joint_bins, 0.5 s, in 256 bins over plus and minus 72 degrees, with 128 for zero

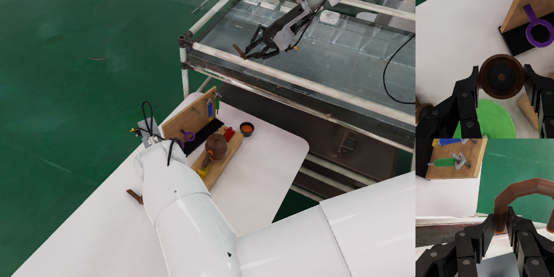R joints 92 -33 -64 69 -72 -54 -27, 577 -226 331, 54 50 -68, 68 22 70, 12. L joints -78 46 56 -72 105 51 -84, 576 207 189, 50 -34 -80, -43 -90 12, 40. Camera 135 486 928, 40 -46 -79, -75 -66 0

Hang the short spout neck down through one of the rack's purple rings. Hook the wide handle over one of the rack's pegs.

120 126 128 145 116 144 171 26 132 141 123 141 121 120 121 100
